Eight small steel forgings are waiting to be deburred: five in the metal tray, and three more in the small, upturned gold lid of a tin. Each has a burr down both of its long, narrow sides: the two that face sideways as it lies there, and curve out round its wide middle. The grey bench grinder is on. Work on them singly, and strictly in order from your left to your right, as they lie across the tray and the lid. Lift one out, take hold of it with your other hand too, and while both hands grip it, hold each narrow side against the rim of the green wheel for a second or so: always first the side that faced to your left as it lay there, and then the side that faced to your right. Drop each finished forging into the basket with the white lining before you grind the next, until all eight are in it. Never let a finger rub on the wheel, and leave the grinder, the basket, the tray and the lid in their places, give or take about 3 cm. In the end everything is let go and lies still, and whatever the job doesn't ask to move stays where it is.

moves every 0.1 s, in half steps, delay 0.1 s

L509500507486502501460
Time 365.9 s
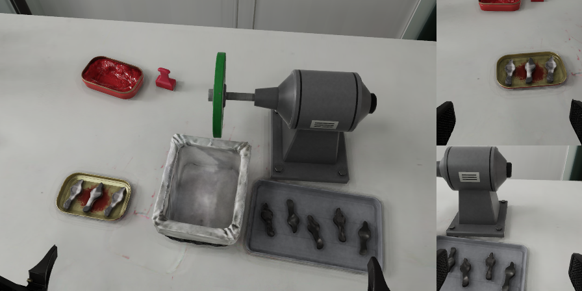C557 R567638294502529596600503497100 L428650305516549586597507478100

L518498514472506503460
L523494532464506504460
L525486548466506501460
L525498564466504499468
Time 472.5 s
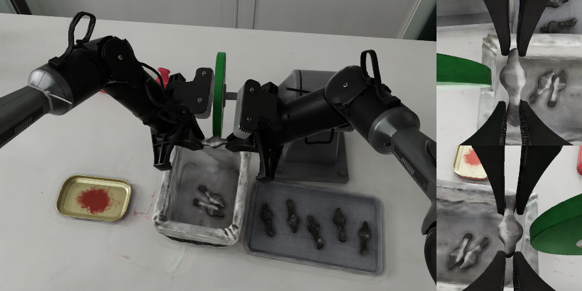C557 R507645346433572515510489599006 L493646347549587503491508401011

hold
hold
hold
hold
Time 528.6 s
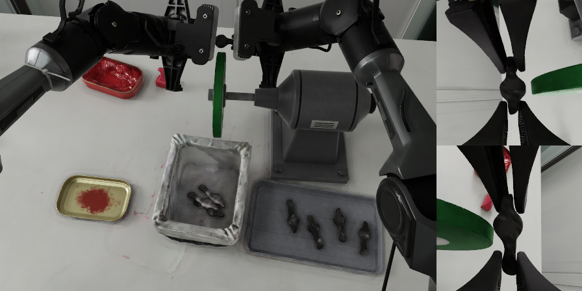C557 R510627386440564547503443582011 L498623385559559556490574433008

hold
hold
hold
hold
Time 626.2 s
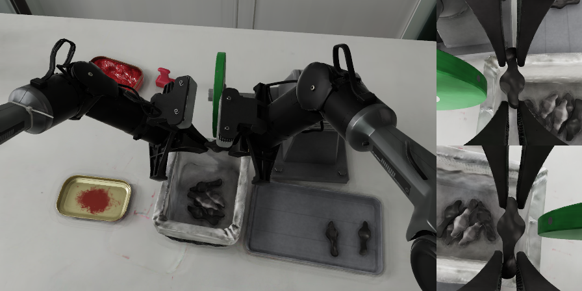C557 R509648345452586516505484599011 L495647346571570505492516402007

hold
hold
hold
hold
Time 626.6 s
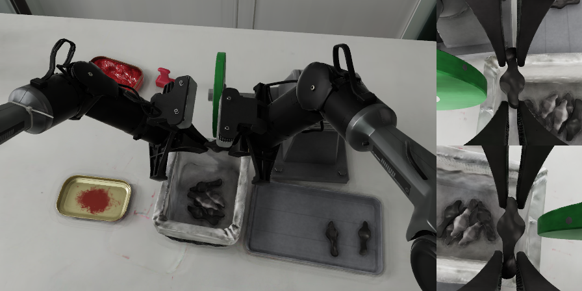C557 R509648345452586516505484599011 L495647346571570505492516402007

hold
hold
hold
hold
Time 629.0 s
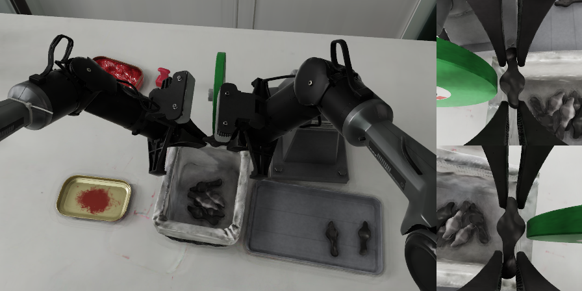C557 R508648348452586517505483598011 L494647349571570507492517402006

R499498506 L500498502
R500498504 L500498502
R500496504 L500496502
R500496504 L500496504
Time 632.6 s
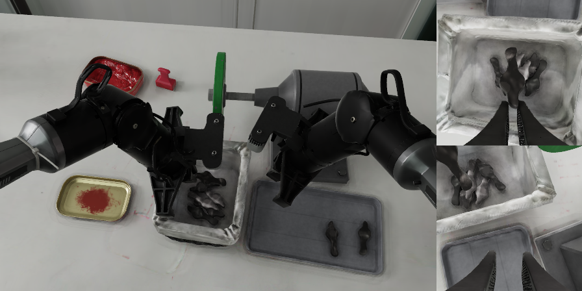C557 R526647334466591522547496588021 L490647332529594518497520402006

R551552451477548490500 L487570513516482516495
R551552449479548490500 L488582505507490511495
R551550447479548490500 L485582495501494508495
R551550447481548492500 L487556489499498506495
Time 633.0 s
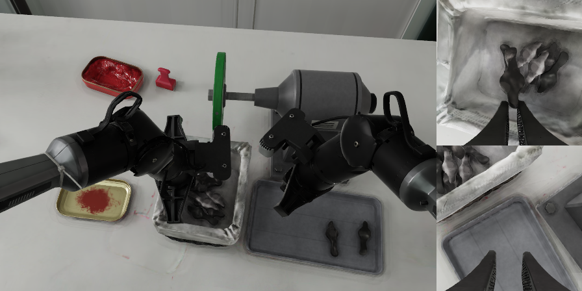C557 R533652329475594523569501573021 L489655335519594528503528404006

R551548445481548492500 L489532489
R551548445483548492500 L491520489498500504519
R550548443485548491500 L491516489498500504519
R550548443487548493500 L491516489498500504512
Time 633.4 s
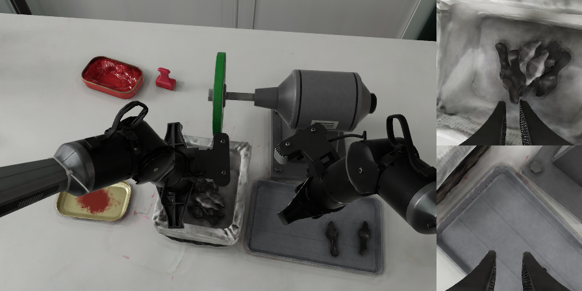C557 R539657324483596524586502552021 L489659335519594529504529404017

R550546441487550493500 L489518487497500506500
R550546441487550493500 L489514489
R548544441489546495500 L493510493
R537536450489532495500 L495506494
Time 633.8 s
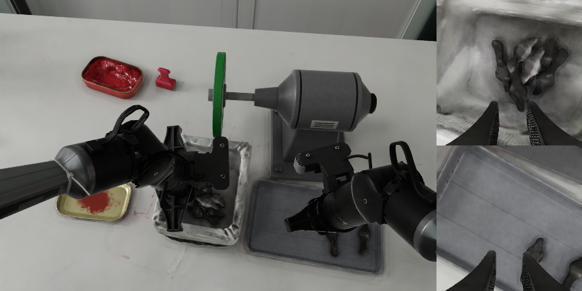C557 R545661319491596525596502526021 L488660334518594528503528404023

R533532452491528495500 L496504496
R532530455491526495500 L498502498
R531532453491526495500 L498502498
R528530457489522495500
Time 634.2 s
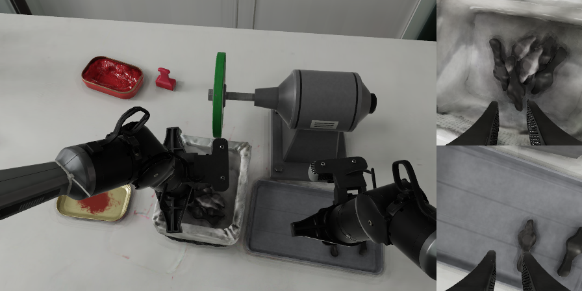C557 R549664315496596527599502510021 L488661333517594528503528404023

R526528459489518495500
R524526459491516495500
R524526457491516495500
R524528457491516495500
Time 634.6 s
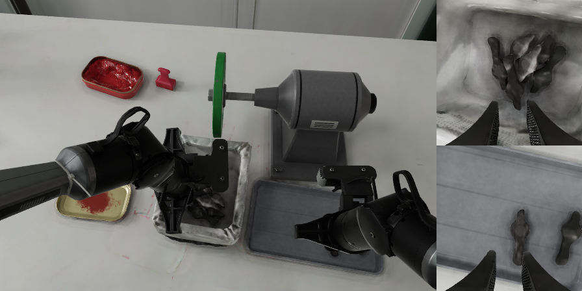C557 R551665313498596527600502500021 L488661333517595528503527404023

R522526462491512495500
R519522466489506495500
R517520468489502495500
R517518470489502495500
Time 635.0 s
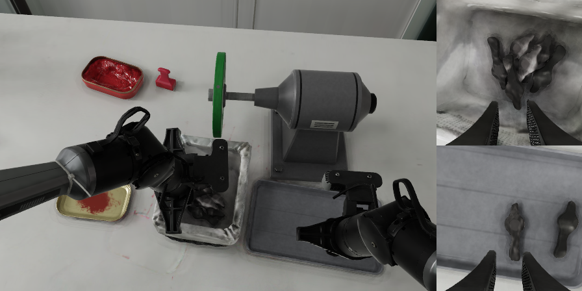C557 R552666312499596528600502495021 L487661333517595528503527404023

R515518468489502495500
R515518468489502495500
R511516475491502495500
R510510481494500497500
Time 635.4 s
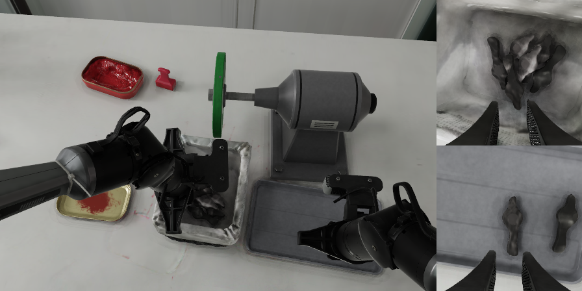C557 R552668310500597526600501494021 L487661333517595528503527404023

R507506489
R503502494
hold
hold
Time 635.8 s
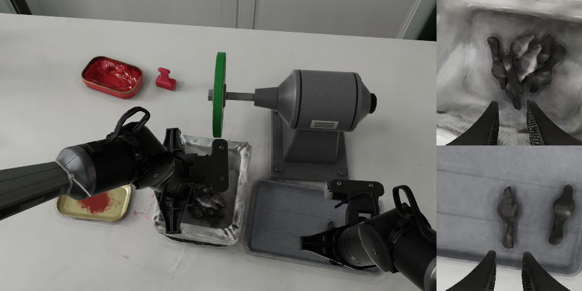C557 R553668308501597524600500494021 L487661333517595528503527404023

hold
hold
hold
hold
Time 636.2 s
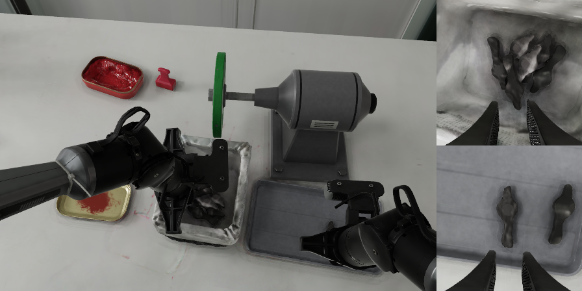C557 R553668308501597524600500494021 L487661333517595528503527404023

hold
hold
hold
hold
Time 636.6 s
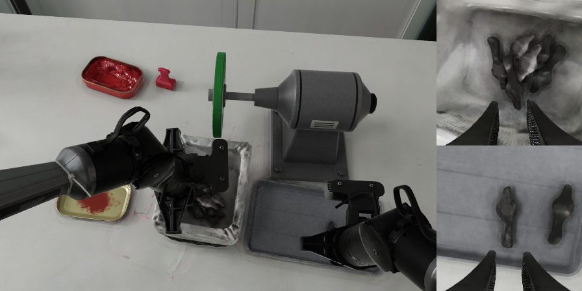C557 R553668308501597524600500494021 L487661333517595528503527404023

hold
hold
hold
hold
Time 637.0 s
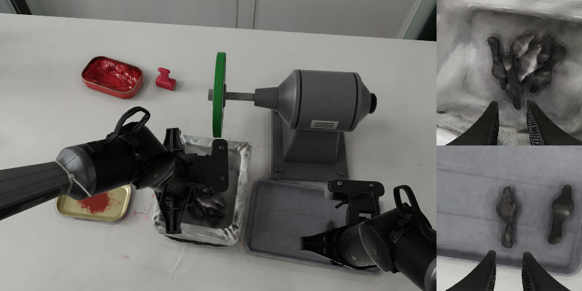C557 R553668308501597524600500494021 L487661333517595528503527404023

hold
hold
hold
hold
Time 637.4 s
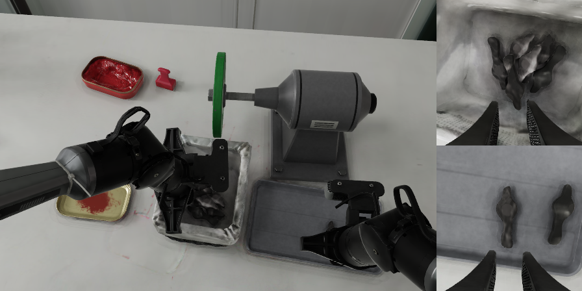C557 R553668308501597524600500494021 L488661333517595528503527404023

hold
hold
hold
hold
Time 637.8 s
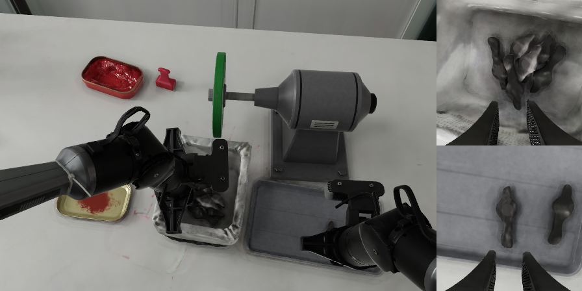C557 R553668308501597524600500494021 L488661333517595528503527404023

hold
hold
hold
hold
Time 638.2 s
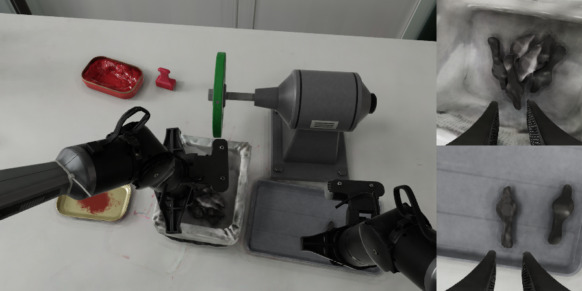C557 R553668308501597524600500494021 L488661333517595528503527404023

hold
hold
hold
hold
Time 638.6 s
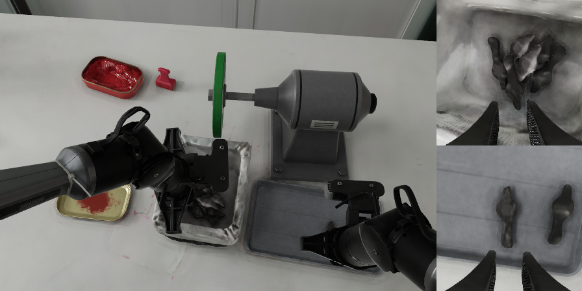C557 R553668308501597524600500494021 L488661333517595528503527404023

hold
hold
hold
hold
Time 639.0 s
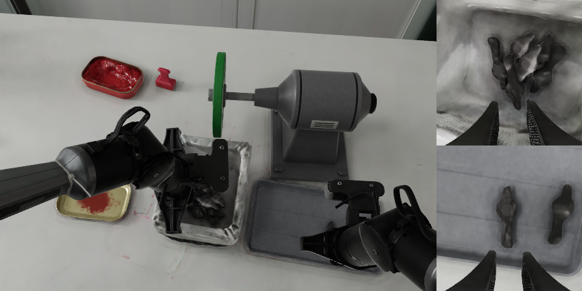C557 R553668308501597524600500494021 L488661333517595528503527404023

hold
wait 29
R498516502500496500500 L502494502
R499530506500492498500 L502488502
R497540508500492498500 L504482504
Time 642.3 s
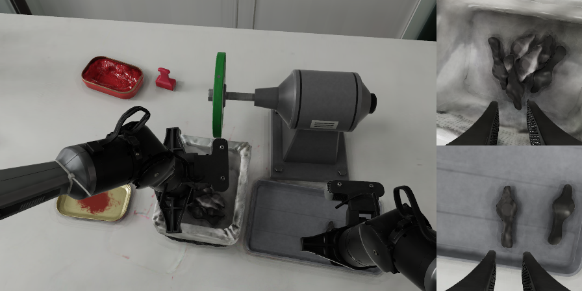C557 R553669308501597524600500495021 L488660333517595528503527404023

R497542510500494498500 L504478504
R499534510 L505472506
R499528510 L505468506
R499524510 L503464510500500496500
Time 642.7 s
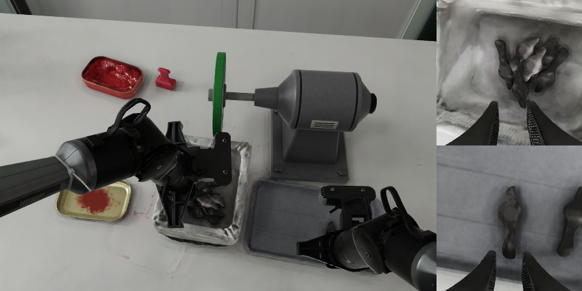C557 R553675309501597523600499498021 L488657334516595528503528404023

R499522510 L503464514
R501522510 L500464524499500492500
R501520508 L495462533499498490500
R501516506 L490468539499498488500
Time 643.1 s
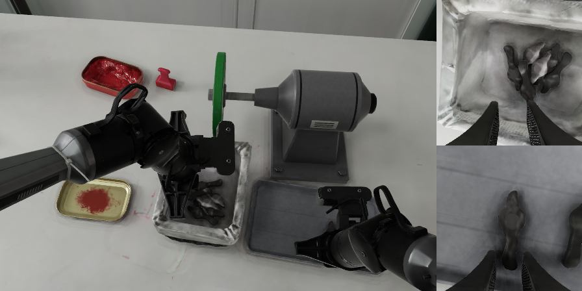C557 R553678310501597524600499499021 L490653337518595527502527404023

R500510504 L488472541497500488500
R500508502500498500479 L486476544499500488500
R500506500500498500479 L486480544499500488500
R502506500500500500490 L489482545499502488500
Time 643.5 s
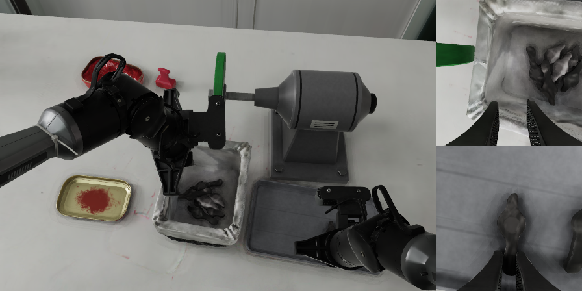C557 R553678310501597524600499499011 L488648344524593527503527404023

R500506500500500500490 L489480545501502488500
R498496504504500502490 L491478545503502488500
R499486508506500501490 L493478545503502488500
R497484510508498501490 L497478545503504488500
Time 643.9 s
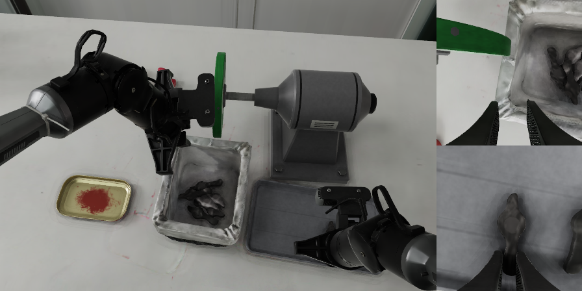C557 R553678310501597524600499499011 L487645351530591527503528404023

R497480512508500503490 L499476544505504485500
R495460515508498503490 L498476542505506487500
R496442517508496501490 L500476542507506487500
R483430532510488501490 L502478540507506487500
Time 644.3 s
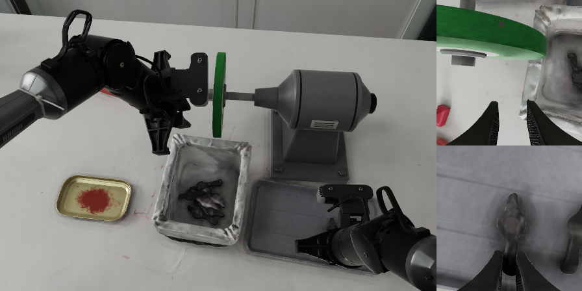C557 R553676311500596527600500500011 L487642358537588529502530405023

R473424547512478501490 L502480536505504489500
R471432549512476501490 L501482528505504491500
R465434552512472501490 L501482526505502491500
R460434556514468501490 L501482526505504491500
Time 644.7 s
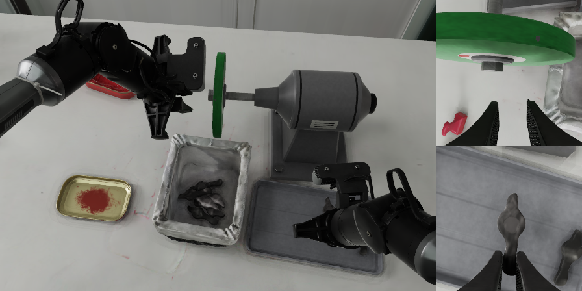C557 R550667318497595531600500509011 L488639364543585530500534406023

R459438554514470501491 L501484526505502491500
R457438555516468500490 L501484526505502491500
R453438553516466498490 L501482526505504491500
R457442547514468499490 L500482524505502491500
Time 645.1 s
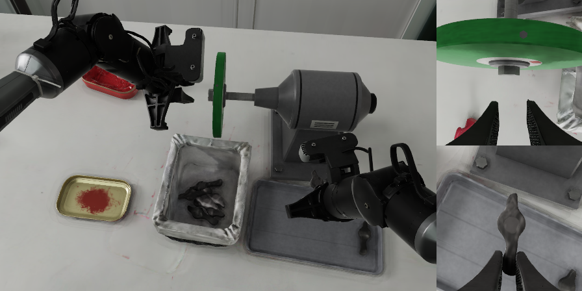C557 R545658327492592538597498526011 L489637368546583532498537407023

R457438547514466499491 L500482524505502491500
R455436549516466498491 L500482524505504491500
R458440544514468499491 L500484524505502491500
R457438547516468498491 L500484522505502493500
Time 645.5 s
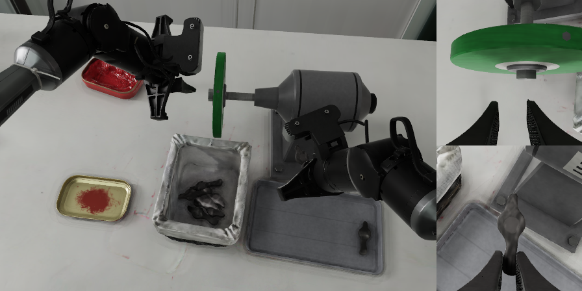C557 R540650335486589543590494542011 L490635372550580533497540408023

R455436549518466498491 L502482524505504493500
R458440544516470498491 L500482522505502493500
R459438546516468496491 L500484520505502491500
R457436553518466496491 L500484520505502491500
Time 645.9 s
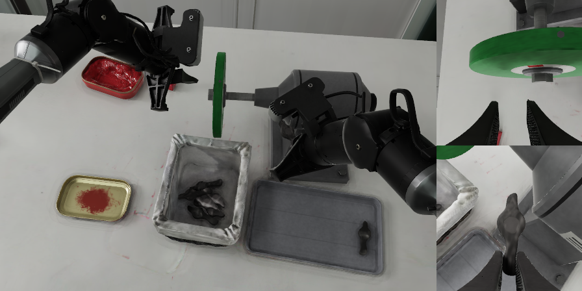C557 R534642343480586547582489556011 L490633375553577535495543410023

R461442546516468496491 L500484520505502493500
R461442550518468496491 L500482522505502493500
R462442556520466496491 L500482522505502493500
R467448550518470496491 L500486518505502493500
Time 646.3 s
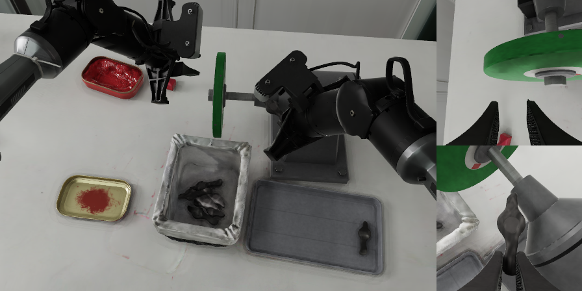C557 R529635352474583550570481569011 L491631378556575536494547412023

R471448555520470496491 L500486516505502493500
R474446563521468494491 L500484518505502493500
R477452555519472494490 L498484518505502493500
R480456560519472494491 L498482518505502493500
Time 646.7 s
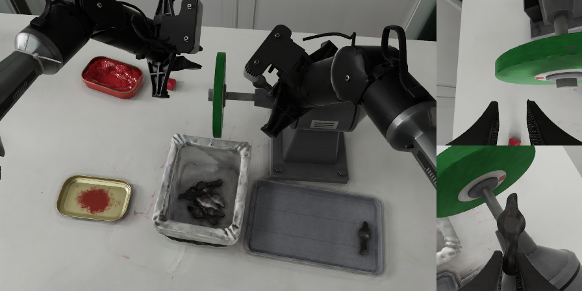C557 R525629362468579552556471578011 L492629380558572537493550413023

R481458568521470494491 L498482518505502493500
R486462558519474494491 L497486514503500494500
R488464562521472494491 L497486514505500493500
R489464569525468491491 L498484516505502493500
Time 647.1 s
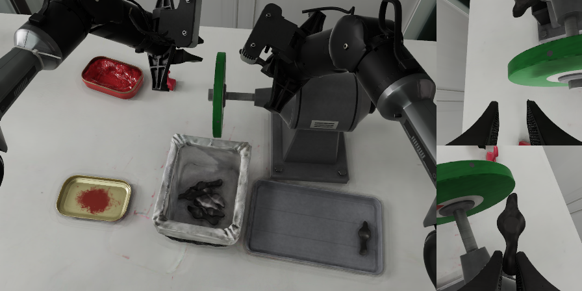C557 R523626373463575555542461582011 L493628382560570538492552415023

R490466555521474494491 L498486516505500493500
R492470555523472492491 L498484516505500493500
R490470559525470491491 L498484516505500493500
R493470545521476494491 L497486514503500494500
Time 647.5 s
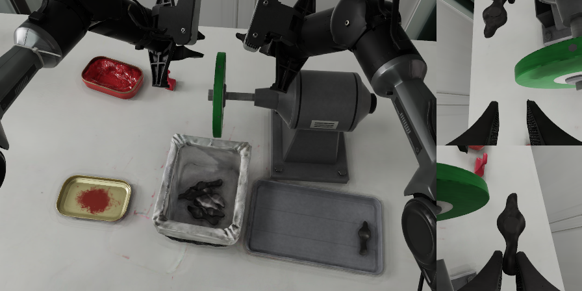C557 R522625384459571557527450582011 L493626384562568538491555417023

R479480534519476494491 L495486515503500494500
R467488528516474496491 L495486515504500496500
R464486522514476497491 L495488511
R461490508510482499491 L495488511504500496500
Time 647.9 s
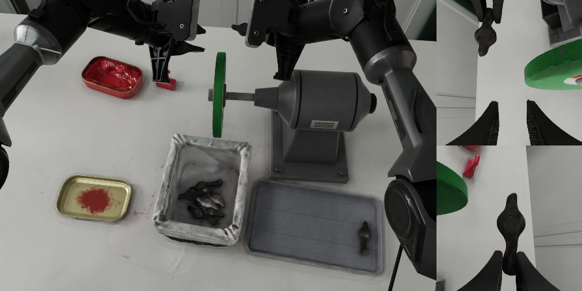C557 R520626391455568557514442580011 L494625386564566539491557418023

R460488498506488501491 L495488509
R459486494504490504491 L495490509
R459482494504490504491 L495490509502498496500
R469478495504492504491 L495490507
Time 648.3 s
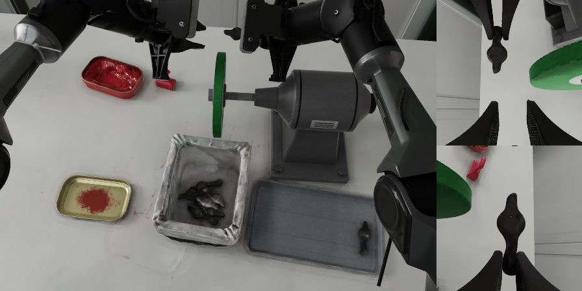C557 R517628392453569555508441580011 L494624387564565540491558419023

R471478493504494504491 L495492507502500496500
R471480491502494504490 L495490509
R469482491502494504490 L495490509501500494500
R467484491502494504490 L495490509
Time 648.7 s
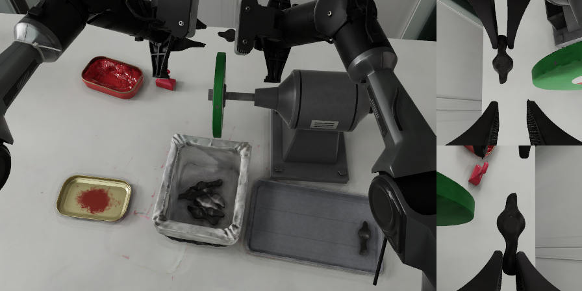C557 R515629392452569554506441580011 L494624388565564540490559420023

R471480493502494504490 L495492507
R479476494504496504490 L494492505
R483474494504496504490 L494492505
R485474493504498504490 L494494503
